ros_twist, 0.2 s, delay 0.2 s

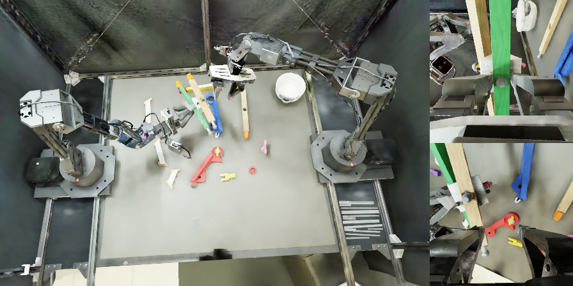R 175 -41 208, -24 33 -91, 13 -92 -37, 41. L 167 64 152, 48 -87 -6, -3 5 -100, 20. Camera -283 1 1022, 34 -1 -94, -5 -100 -1

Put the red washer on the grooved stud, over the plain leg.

right_twist: {linear: {x: -0.101, y: -0.082, z: -0.052}, angular: {x: -0.24, y: -0.11, z: 0.05}}
right_gripper: {position: 0.042}
left_twist: {linear: {x: 0.000, y: 0.000, z: 0.000}, angular: {x: 0.00, y: 0.00, z: 0.00}}
left_gripper: {position: 0.000}
